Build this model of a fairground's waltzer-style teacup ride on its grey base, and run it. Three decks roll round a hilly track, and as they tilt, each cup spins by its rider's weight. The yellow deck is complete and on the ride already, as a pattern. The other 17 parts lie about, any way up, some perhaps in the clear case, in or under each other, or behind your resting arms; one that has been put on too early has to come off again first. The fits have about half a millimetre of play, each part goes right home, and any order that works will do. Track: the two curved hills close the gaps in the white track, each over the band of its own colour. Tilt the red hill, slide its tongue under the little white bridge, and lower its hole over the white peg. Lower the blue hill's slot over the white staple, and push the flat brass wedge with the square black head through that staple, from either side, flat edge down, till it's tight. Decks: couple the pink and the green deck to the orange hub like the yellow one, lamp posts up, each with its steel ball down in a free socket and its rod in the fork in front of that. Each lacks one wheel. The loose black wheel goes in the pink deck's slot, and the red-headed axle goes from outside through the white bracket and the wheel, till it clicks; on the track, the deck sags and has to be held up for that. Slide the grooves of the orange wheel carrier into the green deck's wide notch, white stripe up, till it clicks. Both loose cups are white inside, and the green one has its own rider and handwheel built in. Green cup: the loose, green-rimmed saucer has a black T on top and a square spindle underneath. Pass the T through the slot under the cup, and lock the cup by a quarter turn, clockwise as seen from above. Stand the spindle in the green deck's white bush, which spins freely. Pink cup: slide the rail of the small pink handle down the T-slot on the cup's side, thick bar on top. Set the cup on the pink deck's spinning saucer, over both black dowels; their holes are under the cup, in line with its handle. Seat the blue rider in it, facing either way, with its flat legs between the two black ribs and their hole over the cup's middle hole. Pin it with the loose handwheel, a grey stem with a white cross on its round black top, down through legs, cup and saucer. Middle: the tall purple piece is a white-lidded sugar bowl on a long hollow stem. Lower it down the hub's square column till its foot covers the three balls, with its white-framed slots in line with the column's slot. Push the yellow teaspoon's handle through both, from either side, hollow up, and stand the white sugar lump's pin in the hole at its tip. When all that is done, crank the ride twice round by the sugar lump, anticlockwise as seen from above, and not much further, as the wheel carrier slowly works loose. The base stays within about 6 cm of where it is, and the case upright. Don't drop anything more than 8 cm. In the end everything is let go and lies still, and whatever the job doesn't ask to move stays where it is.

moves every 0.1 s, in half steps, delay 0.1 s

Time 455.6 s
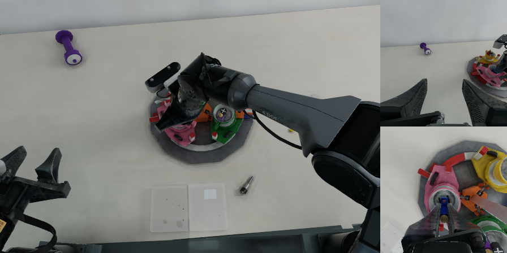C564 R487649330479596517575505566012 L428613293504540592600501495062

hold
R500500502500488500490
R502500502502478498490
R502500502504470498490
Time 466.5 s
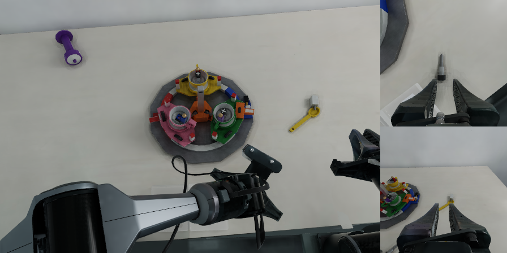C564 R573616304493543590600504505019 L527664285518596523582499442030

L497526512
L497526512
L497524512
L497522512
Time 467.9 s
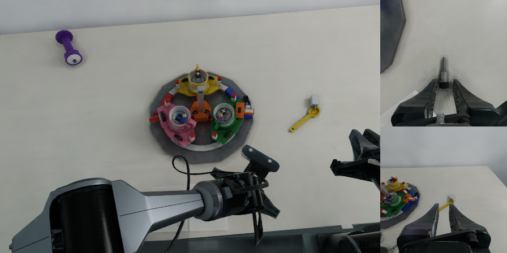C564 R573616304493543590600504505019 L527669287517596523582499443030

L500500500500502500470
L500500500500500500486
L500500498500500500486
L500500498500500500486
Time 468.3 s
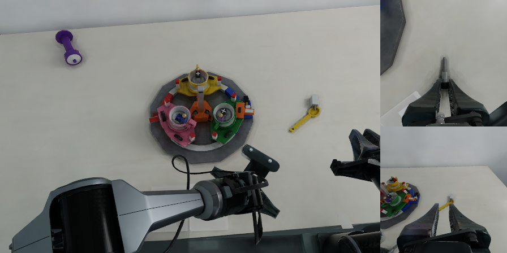C564 R573616304493543590600504505019 L527669288517596523581500442015

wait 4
L498490500
L498480500
L498468500
L498454500
L496436500498496500490
L494426502
L480434509488482497490
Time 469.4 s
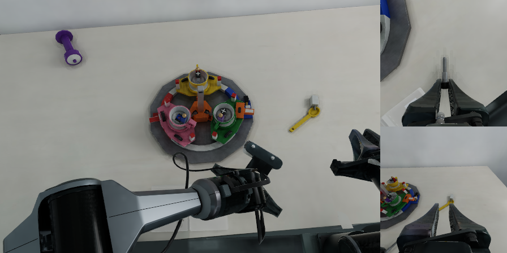C564 R573616304493543590600504505019 L527663288517596524581500442015

L465448518480470497490
L457468522476462497490
L455480522474460497490
L459486518472458495490
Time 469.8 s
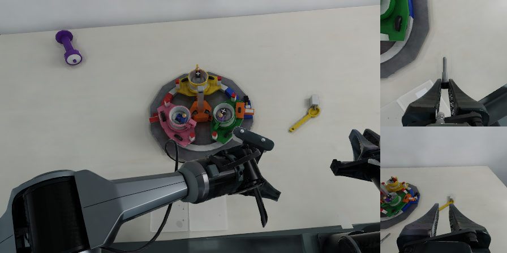C564 R573616304493543590600504505019 L523656292515597518589495455015

L459488514470458495490
L459490512470458495490
L460492508470458495490
L460492506470458493490
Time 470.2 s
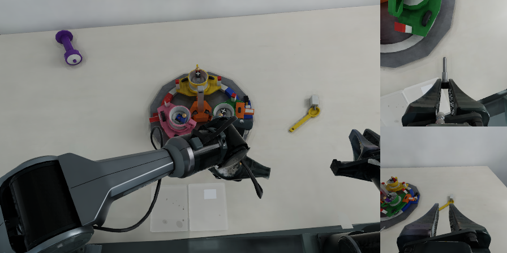C564 R573616304493543590600504505019 L517654296516598508596487477015

L462490506470458493490
L466488506470458493490
L468486506470458491490
L470484505470458491490
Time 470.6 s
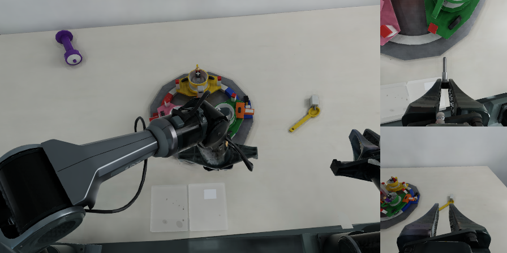C564 R573616304493543590600504505019 L512653299520598498598480502015

L472484505471458489490
L474482505469458488490
L476480505469460486490
L478476505471460487490
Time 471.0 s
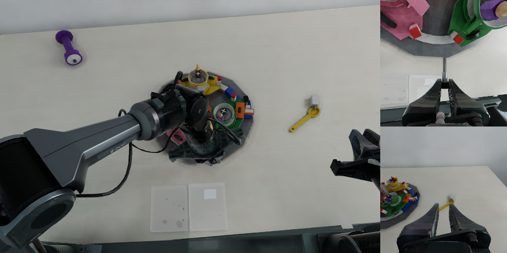C564 R573616304493543590600504505019 L508652303527596490593477527015

L480474505471460485490
L482472507471460485490
L482472509471460483490
L488478501479474489490
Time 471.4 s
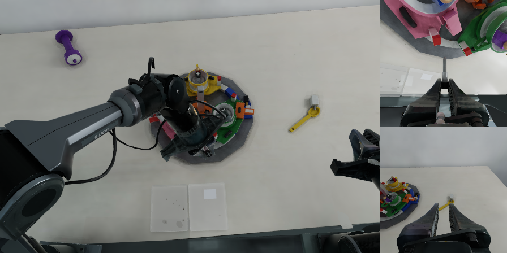C564 R573616304493543590600504505019 L505648306537592485583475550015

L494484494486486493490
L499490488492494496490
L501490486494498498490
L501492486494498498490
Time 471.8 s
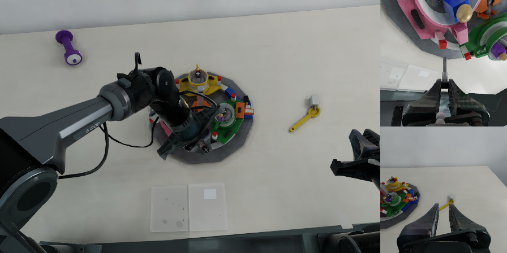C564 R573616304493543590600504505019 L504647308542589483577475558015

L501492488
L500494490
L500496492
L500498496
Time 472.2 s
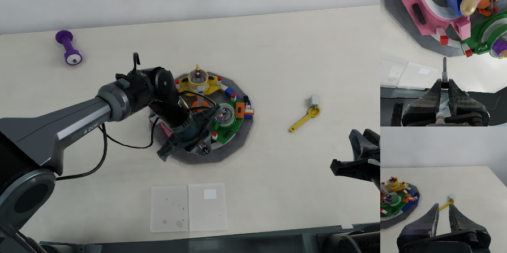C564 R573616304493543590600504505019 L504646307542589482577475559015

hold
hold
L494492508492488494490
L489482517485476489490
L485474527481466483490
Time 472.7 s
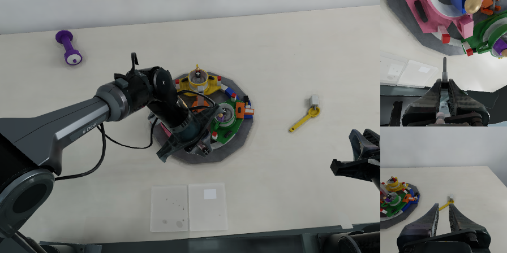C564 R573616304493543590600504505019 L503645307545587481574476562015

L484470531479464481490
L484468533479464481490
L484468533479464479490
L482466535479462479490
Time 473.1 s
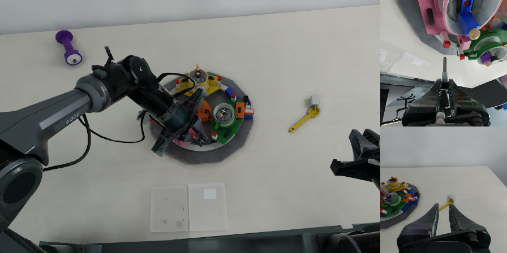C564 R573616304493543590600504505019 L501641312557580482557477579015

L480464537481462477490
L480462539481464477490
L478462541481464475490
L476462543481464475490
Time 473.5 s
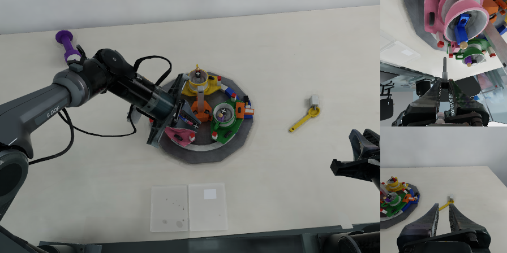C564 R573616304493543590600504505019 L497635318570570488536481592015

L474462543483464475490
L472464545483466473490
L470468547485466473490
L474492539489474477490
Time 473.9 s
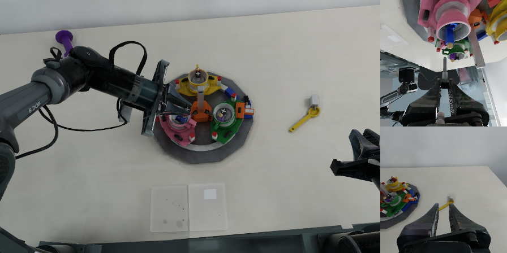C564 R573616304493543590600504505019 L492629326581559497513487598015

L481518527493482486490
L489536515496492492490
L494546510
L494544510
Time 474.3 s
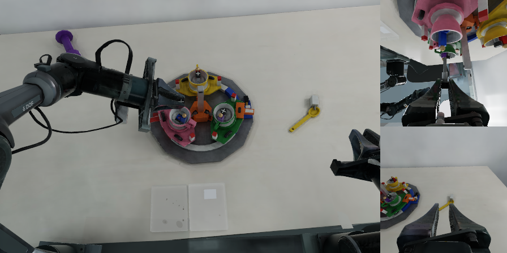C564 R573616304493543590600504505019 L489630330585552503502491600015

L494540510
L494530508
L496528508
L496526508
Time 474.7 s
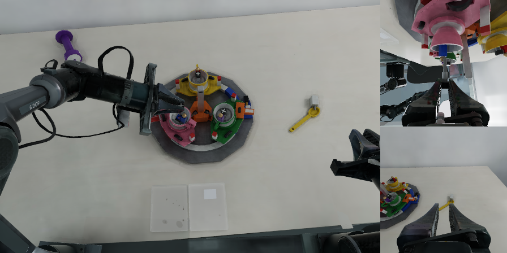C564 R573616304493543590600504505019 L489634330586551503502491600015

L496524508
L494526508
L494526508
L494526508
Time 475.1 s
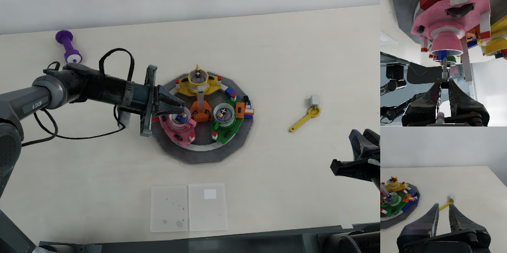C564 R573616304493543590600504505019 L489636330586551503502491600015

L494526506
L496522506
L496518506
L496514506
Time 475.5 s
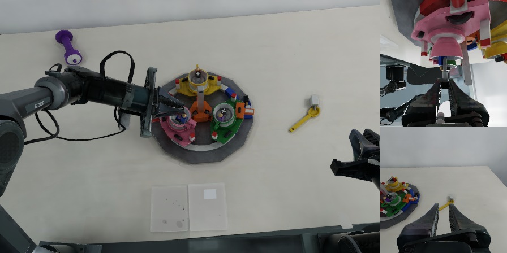C564 R573616304493543590600504505019 L489638330586551503502491600015

L496514506
L496514506
L496510504
L498506502
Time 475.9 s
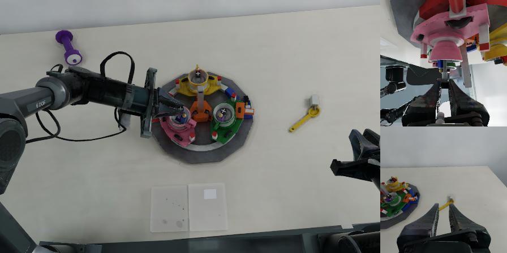C564 R573616304493543590600504505019 L488640331586552503502491600015

hold
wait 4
L500502502
L498504502498500498490
L498506502
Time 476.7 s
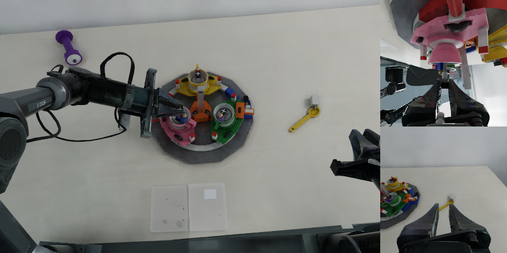C564 R573616304493543590600504505019 L488640331585552504501491600015

L500504502
L500502500
L500502498
L500504498
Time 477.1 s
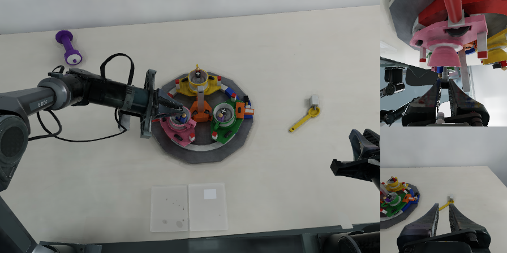C564 R573616304493543590600504505019 L488642331586552504501491600015

L500504500
L500506500
L500508500
L500506500
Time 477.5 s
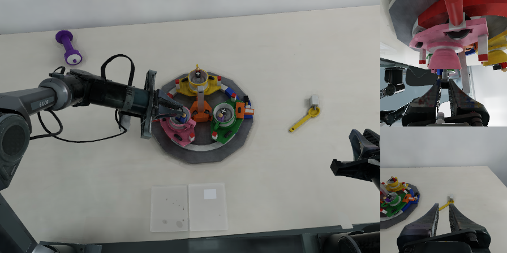C564 R573616304493543590600504505019 L488643332586551504501491600015

hold
hold
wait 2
L498502500500500498490
L498506500
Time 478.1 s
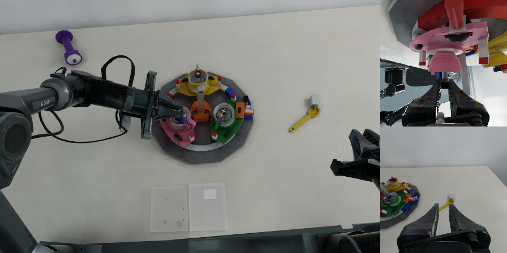C564 R573616304493543590600504505019 L488643332586551504501491600015

L498510500
L500510500
L500510500
L500508500
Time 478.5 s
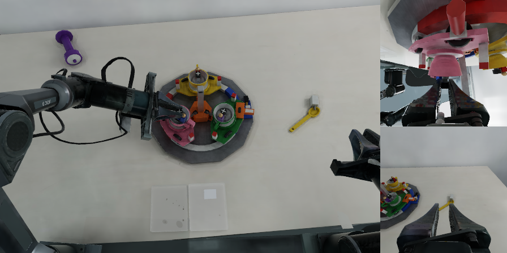C564 R573616304493543590600504505019 L487645332586551504501491600015

L500508500
L500508500
L500504500
hold
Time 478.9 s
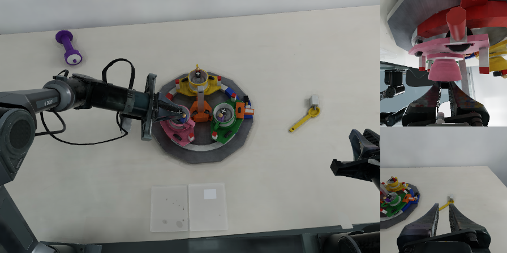C564 R573616304493543590600504505019 L487646332586551504501491600015

hold
hold
L500500498500500498514
L500500498500500498505
hold
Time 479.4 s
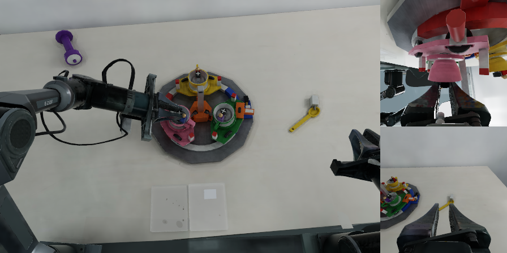C564 R573616304493543590600504505019 L487647332586550504501491600019

hold
hold
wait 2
L492494500
L482490499
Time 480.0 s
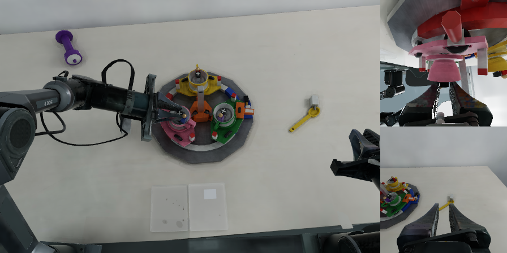C564 R573616304493543590600504505019 L487646332587550504501491600019

L464484500500502506500
L448482497503506512500
L440490503509512524500
L439500511514518533500
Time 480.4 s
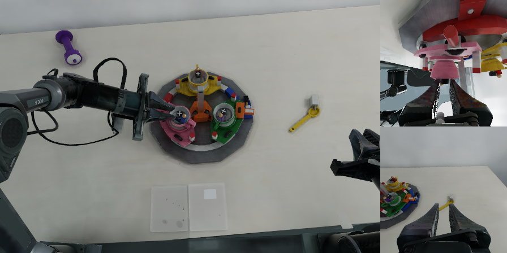C564 R573616304493543590600504505019 L481646332585552503502492600019

L439512521518520539500
L437520527520518541500
L432528535522516543500
L428534540524514545500
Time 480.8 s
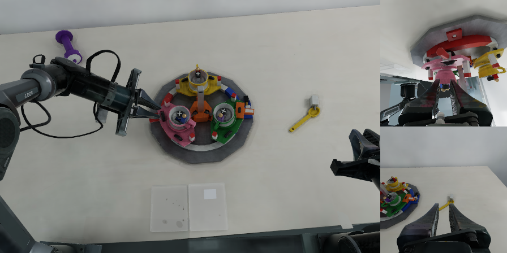C564 R573616304493543590600504505019 L472648333574567498516485598019

L424536546526514545500
L421536550526514543500
L419534556526514543500
L417530560526516543500
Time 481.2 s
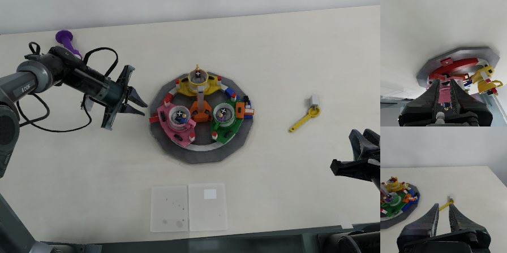C564 R573616304493543590600504505019 L461654339557582500530479593019

L415524562526516543500
L415520564528516543500
L437512549522510531500
L439506551523510529500
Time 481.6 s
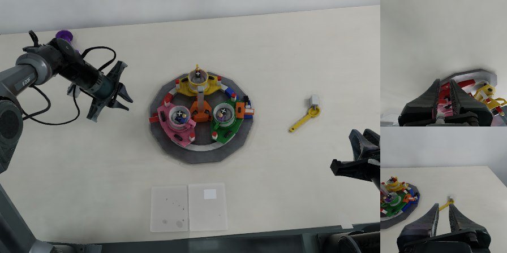C564 R573616304493543590600504505019 L449658346539592505544477587019

L433504559524514533500
L443500553521512527500
L437498557523512529500
L431496563524514533500
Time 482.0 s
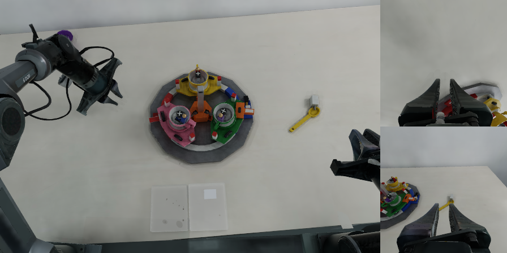C564 R573616304493543590600504505019 L441660351527596509553477582019

L443494553523510527500
L439488559525512529500
L435484565524514533500
L445484557523512527500
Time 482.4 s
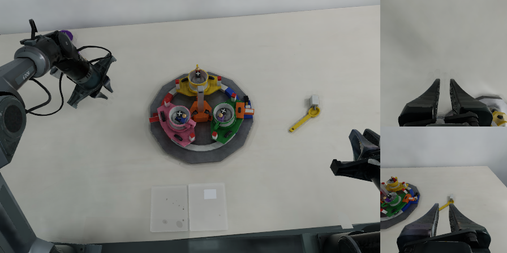C564 R573616304493543590600504505019 L433661357515598516561478576019

L441480561525514529500
L435478567524514533500
L447478559523512527500
L443474563525514529500
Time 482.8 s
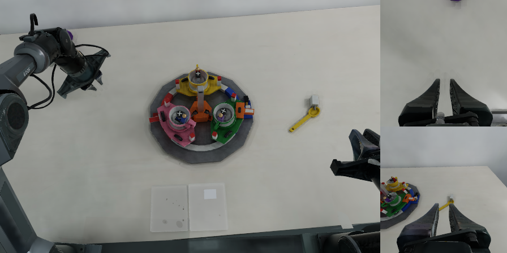C564 R573616304493543590600504505019 L424660364502597523570482569019

L436470569526516533500
L449472562523514527500
L447468565525514529500
L444468569524516531500
